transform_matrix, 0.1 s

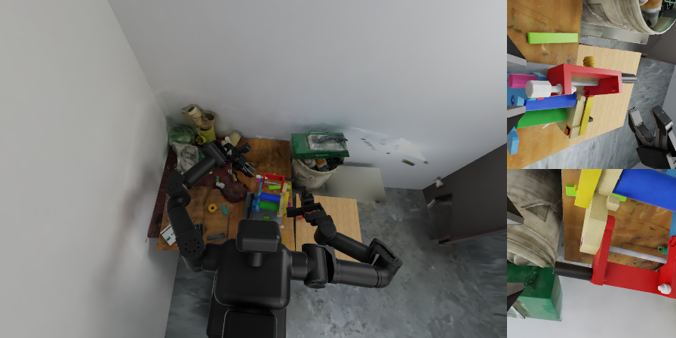R 410 -231 279, 83 21 -51, 48 17 86, 55. L 494 54 280, -27 -74 -62, -95 8 32, 38. Camera -85 14 1424, 47 2 -88, 9 -100 2
right matrix: -0.272 0.479 0.835 0.410 0.962 0.171 0.215 -0.231 -0.040 0.861 -0.507 0.279; gripper: 0.055
left matrix: 0.185 -0.945 -0.268 0.494 -0.670 0.078 -0.738 0.054 0.719 0.316 -0.619 0.280; gripper: 0.038

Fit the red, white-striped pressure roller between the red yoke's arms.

right matrix: -0.285 0.568 0.772 0.404 0.957 0.212 0.198 -0.247 -0.051 0.795 -0.604 0.251; gripper: 0.056
left matrix: 0.254 -0.915 -0.314 0.496 -0.638 0.086 -0.765 0.053 0.727 0.395 -0.562 0.285; gripper: 0.039
